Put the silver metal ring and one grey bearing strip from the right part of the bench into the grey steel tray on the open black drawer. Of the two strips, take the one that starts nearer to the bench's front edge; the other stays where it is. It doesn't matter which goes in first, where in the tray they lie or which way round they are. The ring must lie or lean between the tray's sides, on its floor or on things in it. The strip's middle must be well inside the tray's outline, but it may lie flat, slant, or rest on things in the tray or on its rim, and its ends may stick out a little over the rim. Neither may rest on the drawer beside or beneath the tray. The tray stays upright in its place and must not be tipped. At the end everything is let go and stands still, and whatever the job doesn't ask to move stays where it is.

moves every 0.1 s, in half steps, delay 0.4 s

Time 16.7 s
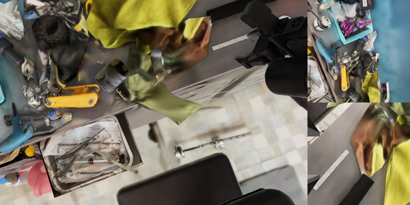C581 R560708317464591519548501588063e619678250 L406663223501558581600502497107e451678138

R560512542494516493500e512478521
R559512544495516491500e511474525
R538504528498510495500
R528508521497508497500
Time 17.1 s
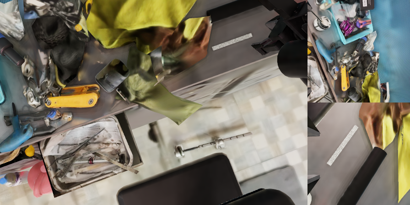C581 R572709326471593520557500582063e622674253 L406663223501558581600502497107e451678138

R533512524496508494500
R534510526496508494500
R519504515
R517504512499504497500
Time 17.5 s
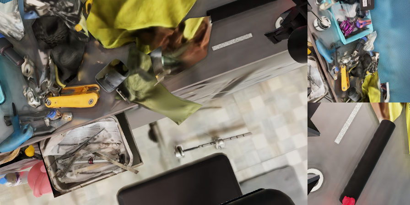C581 R582711333476595520565500576063e623671257 L406663223501558581600502497107e451678138

R518506513499504497500
R518506513497504497500
R515504511
R511504509498502499500
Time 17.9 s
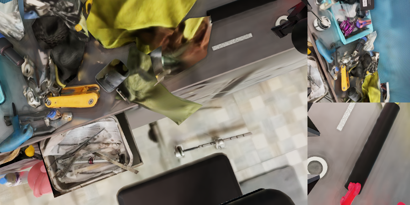C581 R587713337480596519568500573063e623669259 L406663223501558581600502497107e451678138

R510504507498504499500
R509502509
R507504508
R508504506499502497500
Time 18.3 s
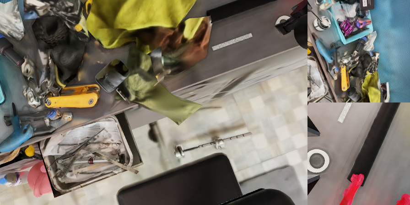C581 R591714339482597517570500571063e622669260 L406663223501558581600502497107e451678138

R505504504
hold
hold
hold
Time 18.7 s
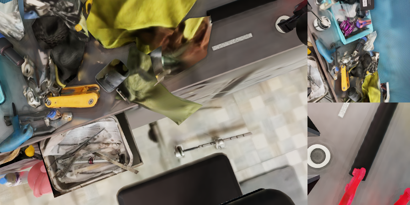C581 R592714340483597517571500570063e622668261 L406663223501558581600502497107e451678138

hold
R498520499
R497538497
R496542494
R498538495498500504500
R499528497
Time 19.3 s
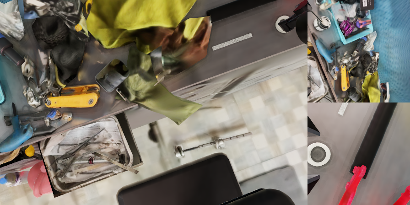C581 R593715341484597518572499570063e621669261 L406663223501558581600502497107e451678138

R502522496
R499510497500500500460
R499504497500500500460
R500502500500500500460
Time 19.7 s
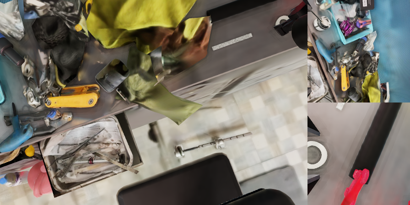C581 R592722341483597518571500570063e619672259 L406663223501558581600502497107e451678138

R500502500500500500460
R498502499500500500460
R498502499500500500460
R498482499
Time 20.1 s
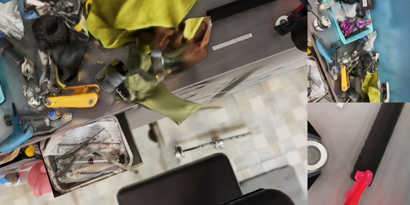C581 R592724340483597518571500570048e618673258 L406663223501558581600502497107e451678138

R498464499501500503490
R498432499505500504490
R497414492506502505490
R499442497
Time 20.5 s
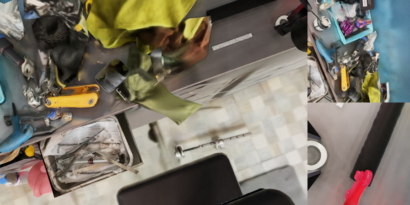C581 R592724340483597517571500570048e619673258 L406663223501558581600502497107e451678138

R502480501
hold
hold
hold
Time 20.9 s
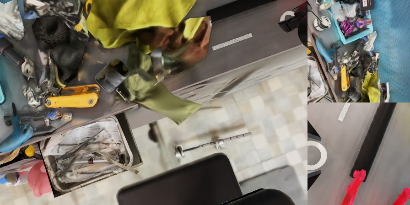C581 R591712339480596520572501569048e623669259 L406663223501558581600502497107e451678138

R482496487501494503490
R462494472505488504490
R451492463506484507490
R446492460505482509490
R444492459505482509490
R443492457507482510490
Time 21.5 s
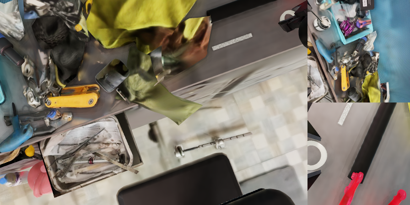C581 R589710337479596520570500572048e624669258 L406663223501558581600502497107e451678138

R443494457507482510490
R443494457506482507490
R442494458506482507490e499512482
R442496458506484507490
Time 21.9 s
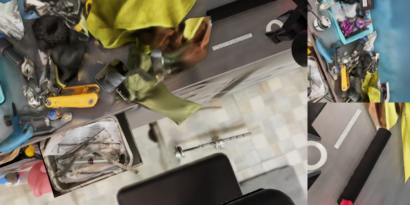C581 R578708329471593521560501580048e624672254 L406663223501558581600502497107e451678138

R443496457506484507490
R441498456504484506490
R441500456504484506490
R443500457504484506490
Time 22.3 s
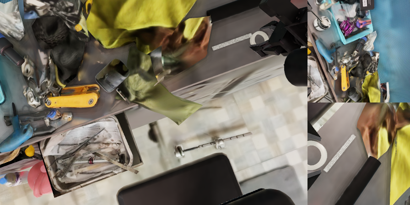C581 R567706321463590521550500587048e623675249 L406663223501558581600502497107e451678138

R441502456503486503490
R442502458503486503490
R440502458503486503490
R440502458503486503490
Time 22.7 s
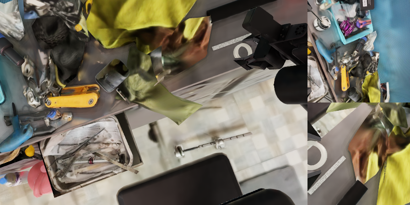C581 R554706311456588519539499592048e621679246 L406663223501558581600502497107e451678138

R438502457503486503490
R442502458503488503490
R442502458503488503490e467520490
R440502458503486503490e464522488
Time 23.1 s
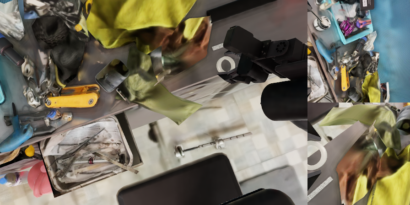C581 R544707304453587517531498595048e618681245 L406663223501558581600502497107e451678138

R438508452501484503490
R441508456503486503490
R440506458503486503490
R441508456501486503490
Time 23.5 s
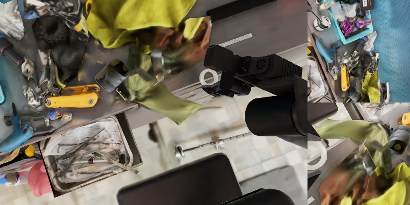C581 R532707296450585515523496597048e613684244 L406663223501558581600502497107e451678138

R442510458504486502490
R442510458504486502490e456520476
R442512458502486501490e451522471
R440518453500486500490
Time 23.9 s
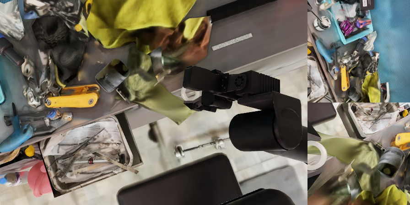C581 R521709286447584511513496599048e606687242 L406663223501558581600502497107e451678138

R442518454500486500490
R442516458502486501490
R445520462504486502490e461512469
R445524462503486499490e461512465
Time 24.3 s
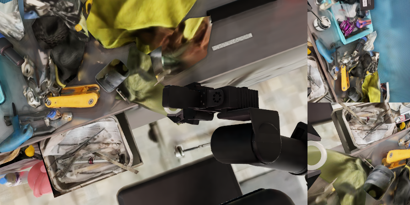C581 R508712277446584507503493600048e597690239 L406663223501558581600502497107e451678138

R445532462501488498490
R444534464502490501490
R449538468503490499490
R449540468501490498490
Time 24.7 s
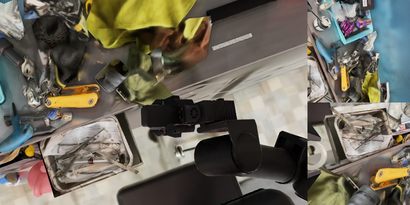C581 R497716270446584504493491599048e590693234 L406663223501558581600502497107e451678138

R449542472503492499490
R452546476503492499490
R453550477501494498490e475498506
R454550479503494497490e476496513
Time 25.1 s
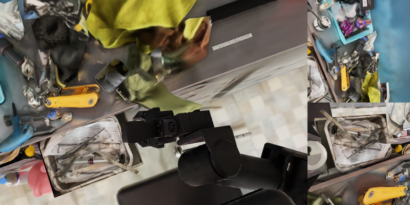C581 R486723263446584502486489598048e584694230 L406663223501558581600502497107e451678138

R456546485506494496490
R453548483503494497490
R456552485503494499490
R459554488e475494513
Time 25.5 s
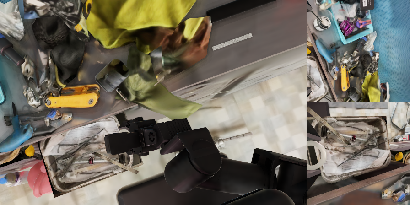C581 R478732259446584501482488598048e579694228 L406663223501558581600502497107e451678138

R465558491e478492529
R468558499503496497490
R473550501
R476544505
